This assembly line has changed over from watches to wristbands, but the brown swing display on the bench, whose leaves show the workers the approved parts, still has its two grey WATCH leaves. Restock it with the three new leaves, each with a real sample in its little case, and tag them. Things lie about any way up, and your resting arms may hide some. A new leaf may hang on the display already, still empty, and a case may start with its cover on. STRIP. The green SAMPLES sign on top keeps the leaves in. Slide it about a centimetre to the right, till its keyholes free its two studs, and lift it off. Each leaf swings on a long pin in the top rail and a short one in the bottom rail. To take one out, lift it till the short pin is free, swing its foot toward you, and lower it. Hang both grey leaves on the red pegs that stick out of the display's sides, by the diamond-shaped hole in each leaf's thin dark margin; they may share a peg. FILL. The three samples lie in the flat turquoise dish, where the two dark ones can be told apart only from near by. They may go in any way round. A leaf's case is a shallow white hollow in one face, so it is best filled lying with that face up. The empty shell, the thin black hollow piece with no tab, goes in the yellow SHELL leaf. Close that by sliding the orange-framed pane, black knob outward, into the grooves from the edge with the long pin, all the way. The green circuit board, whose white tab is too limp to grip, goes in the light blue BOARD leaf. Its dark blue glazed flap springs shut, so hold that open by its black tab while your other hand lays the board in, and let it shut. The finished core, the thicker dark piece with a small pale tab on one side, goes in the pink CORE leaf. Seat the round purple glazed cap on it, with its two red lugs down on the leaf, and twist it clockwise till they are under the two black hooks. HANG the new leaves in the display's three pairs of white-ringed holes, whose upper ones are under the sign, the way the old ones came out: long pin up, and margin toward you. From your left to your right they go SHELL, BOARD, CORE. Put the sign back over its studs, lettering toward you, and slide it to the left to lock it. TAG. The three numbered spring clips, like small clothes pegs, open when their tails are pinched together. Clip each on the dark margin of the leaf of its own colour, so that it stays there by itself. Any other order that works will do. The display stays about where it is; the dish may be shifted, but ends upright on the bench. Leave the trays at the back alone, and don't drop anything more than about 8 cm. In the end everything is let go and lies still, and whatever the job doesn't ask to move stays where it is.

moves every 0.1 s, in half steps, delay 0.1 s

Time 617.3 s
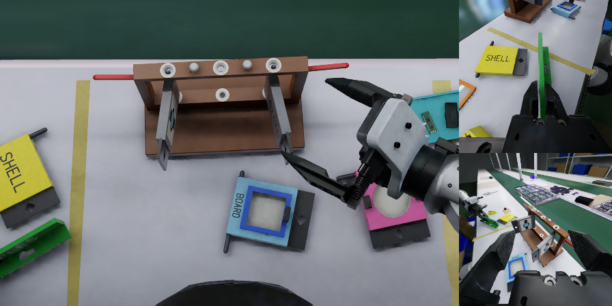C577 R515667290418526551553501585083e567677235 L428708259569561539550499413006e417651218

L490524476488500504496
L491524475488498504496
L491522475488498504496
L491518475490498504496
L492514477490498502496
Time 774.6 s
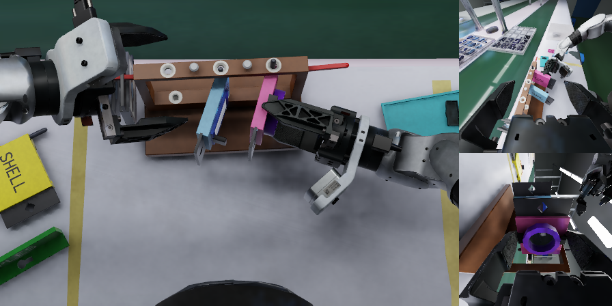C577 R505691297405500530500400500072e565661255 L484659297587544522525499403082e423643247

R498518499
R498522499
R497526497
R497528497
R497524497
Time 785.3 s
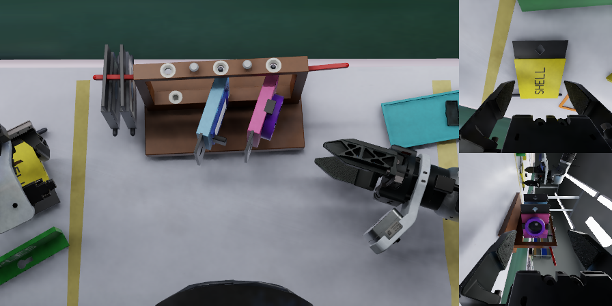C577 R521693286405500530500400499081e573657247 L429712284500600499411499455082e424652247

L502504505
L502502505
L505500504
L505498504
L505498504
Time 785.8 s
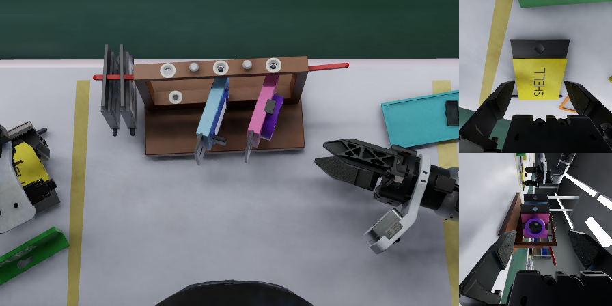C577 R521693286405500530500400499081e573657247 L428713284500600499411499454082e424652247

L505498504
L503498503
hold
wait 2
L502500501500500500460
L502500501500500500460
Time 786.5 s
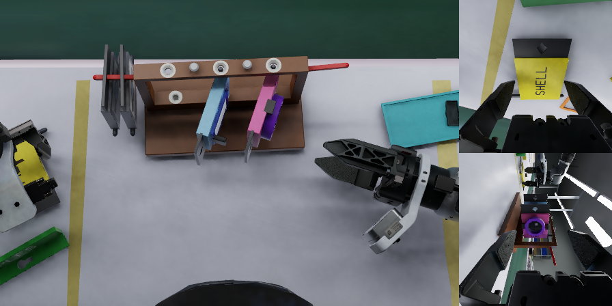C577 R521693286405500530500400499081e573657247 L429713284500600500411500455072e424652247

L502500501500500500460
L500500500500500500460
L500500500500500500460
R500494496493496506500 L505470498498498495490
R499490493486494512500 L510440496495498491490
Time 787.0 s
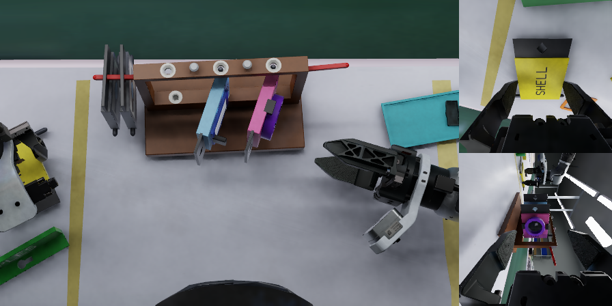C577 R521692286405499530501400500081e573657247 L429712285500600500411500454072e424651248

R499486491483492515500 L512430492494498489490
R498484488482492516500 L527438483489498480490
R497480486480490517500 L542444477484496472490
R496484488483492515500 L543456479486496472490
R497482486483492515500 L551460478486496472490
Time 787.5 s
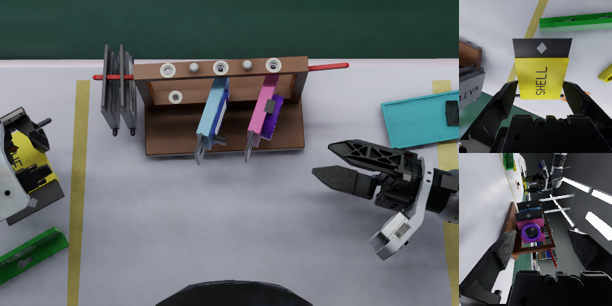C577 R521689283403492525512402514081e572657248 L436697283515599493413510453072e424647248

R498480484483492515500 L559462477486496472490
R497480486483490515500 L560464482486496472490
R497480486483490515500 L564466481486494472490
R498482484481490514500 L569466481486494470490e501478498
R499484482484490513500 L569468481486496472490e501476498
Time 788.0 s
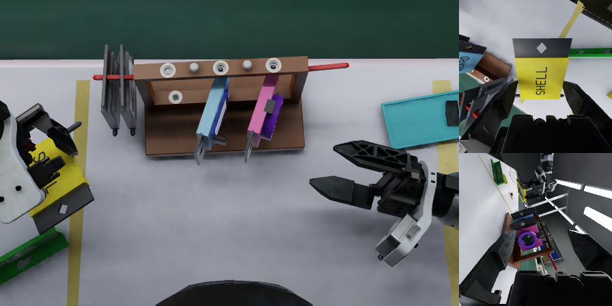C577 R521684280404483521522406527081e572657249 L449689280535593486417523449072e423644247

R497482481484490513500 L569474479484494472490
R497480481481490514500e503510493 L573480476480494470490
R497482481482490512500e502510490 L571474482486494472490
R497478481483490515500 L573470485486494470490
R496476483486488514500 L578470485486496470490
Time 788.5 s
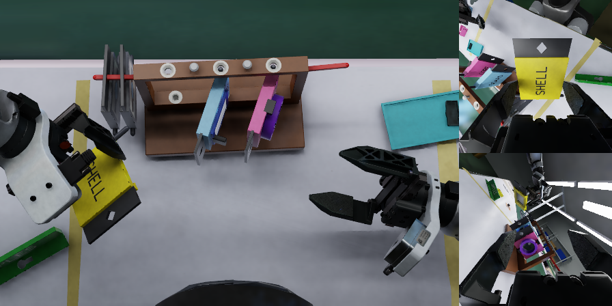C577 R521681277405477519529413540081e572658248 L464683276553582478425534443072e424642247

R497478481483490515500 L573472487486496470490
R495480481481490514500 L574472488486496470490
R496478479481490514500 L577470487486496470490
R497478481481492514500 L574472488488496471490
R499476482480492516500 L576474489486496470490
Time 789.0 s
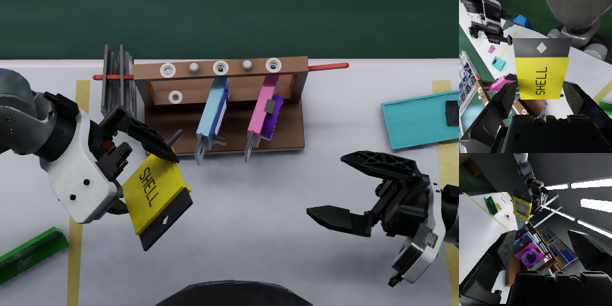C577 R520676273406469516534422552081e572658247 L480677273570567473435543438072e425642249

R497476481480490516500 L580472490486496470490
R497478481480490516500 L577474491486496472490
R498476480479492513500e505504487 L577476493486496472490
R498474480479492513500e508500486 L576476495486496470490
R496470483483492515500 L571478495487496473490
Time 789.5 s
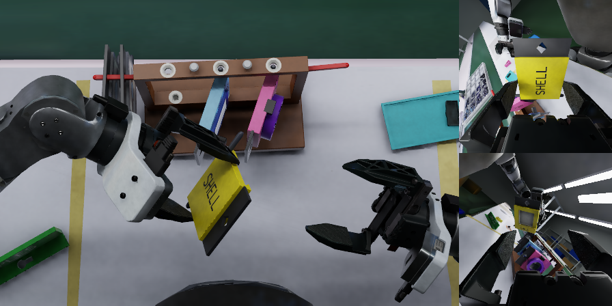C577 R520671269409462516538434565081e573657246 L497673271582548469446548432072e428645254

R495478487489494511500 L548484499493496482490
R496482488490494509500 L539486501494498484490
R498484488491496507500 L536488502494498484490
R498484488491494507500 L538488503494498484490
R498486490491496507500 L531488504495496487490
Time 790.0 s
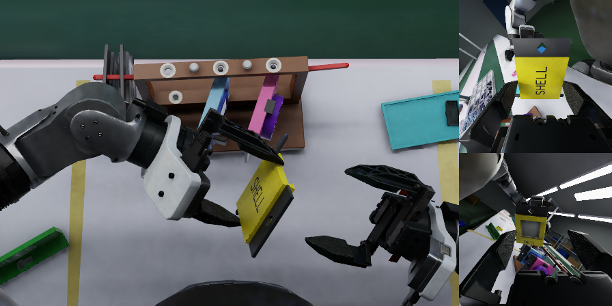C577 R519667267411457516540441570081e574657245 L507671271587536467452550428072e431648258

R497488492493496506500 L524488504496498490490
R497490492494496504500 L520490504498498490490e508520506
R498492495497496503500 L518492503497500492490e507520505
R498494495497498503500 L516492504500500494490
R498494495497498503500 L514492504502500494490
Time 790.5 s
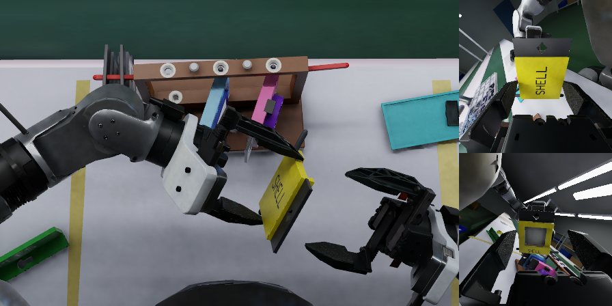C577 R519665266412455515541445573081e575656244 L511670271590530467456550426072e433651260

R498494495495498502500 L513494501
R500494496495498502500 L513492501500498494490
R500496496 L509494499
R499498497 L507494499
L505496498
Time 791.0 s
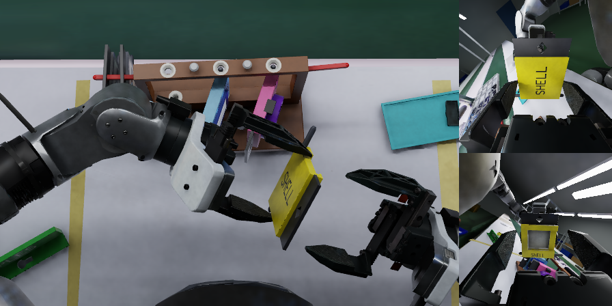C577 R519664265412454516541447574081e575655244 L513669272591528468458551425072e434652260

L503496499
L503496499
L503496499
hold
hold
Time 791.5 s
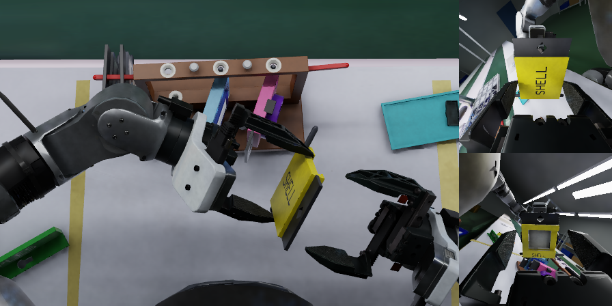C577 R519664265412455516541447575081e575655244 L513669271591528468458551425072e434652260

hold
hold
R493496501497500501500
R485492505494502500500
R480490507494504498500
R482494506496504498500
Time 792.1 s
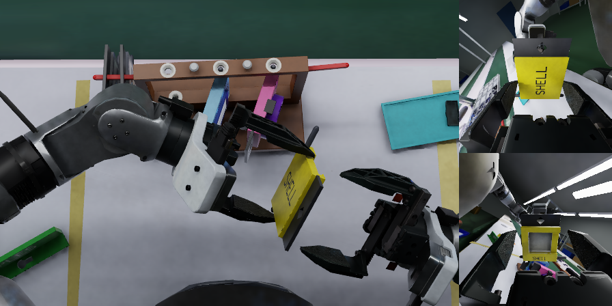C577 R517662265412455516541449576081e574654245 L513669271591527468458552425072e435652260

R485496505
R490498502
R490498502
R490498502
R488496504
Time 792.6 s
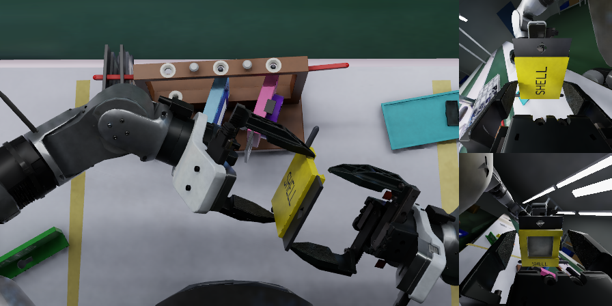C577 R514661266412455517541449576081e574652247 L513669271591527468458552425072e435652260

R488494504
R488496504
R491498501
R496500500
Re497492507
